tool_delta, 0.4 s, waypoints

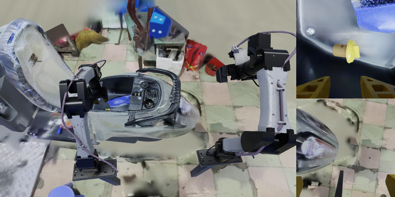R 346 605 469, -5 89 45, 99 0 13, 94. L -300 902 519, 5 98 -19, 98 -1 22, 34. Camera 1563, -2 86 51, 100 2 0

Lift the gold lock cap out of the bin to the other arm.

L497507536500490497499
